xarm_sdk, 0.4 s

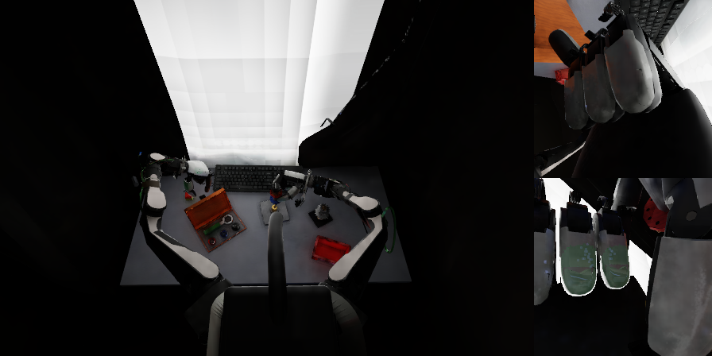R 412 -11 160, -66 73 19, -74 -67 0, 23, tips 38 93 75, 40 48 83, 18 74 8, 34 71 -5, 48 69 -18. L 442 327 124, -66 -30 -70, 57 -79 -20, 40, tips 29 -102 90, 32 -39 97, 16 -73 20, 28 -76 2, 48 -71 -4. Camera -169 15 1170, 55 1 -83, 2 -100 0
right.set_servo_cartesian([412.2, -10.8, 159.7, -0.6, 79.2, 131.8])
right.set_gripper_position(200)
right.move_thumb(38.2, 93.5, 74.7)
right.move_index(40.2, 48.3, 82.7)
right.move_middle(17.9, 73.8, 8.2)
right.move_ring(34.2, 71.4, -5.4)
right.move_little(47.8, 69.4, -17.8)
left.set_servo_cartesian([442.3, 327.1, 124.1, -163.7, 43.6, 47.3])
left.set_gripper_position(361)
left.move_thumb(28.7, -102.4, 89.9)
left.move_index(32.3, -39.1, 97.0)
left.move_middle(15.9, -72.8, 20.3)
left.move_ring(28.0, -76.0, 2.2)
left.move_little(47.7, -71.4, -3.9)

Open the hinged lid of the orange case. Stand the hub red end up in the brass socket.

right.set_servo_cartesian([412.0, -9.6, 158.5, -2.6, 78.5, 129.9])
right.set_gripper_position(62)
right.move_thumb(38.3, 93.6, 74.7)
right.move_index(40.2, 48.2, 82.8)
left.set_servo_cartesian([442.4, 327.2, 124.3, -163.8, 43.6, 47.3])
left.set_gripper_position(413)
left.move_thumb(28.8, -102.1, 89.8)
left.move_index(32.3, -39.5, 96.8)
